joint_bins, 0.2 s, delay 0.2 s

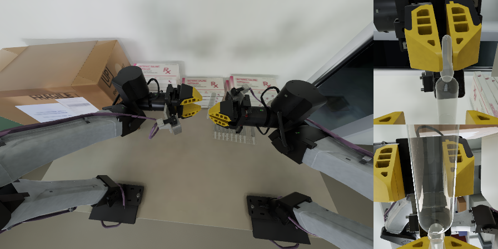R joints 24 73 40 28 -62 89, 243 -41 272, 7 100 -5, -7 -5 -100, 7. L joints -28 85 49 34 61 90, 272 3 280, 2 -100 -2, -4 2 -100, 39. Camera 51 9 555, 47 7 -88, 8 -100 -4

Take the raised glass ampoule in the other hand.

128 128 128 128 129 129 2 122 133 132 129 122 128 108
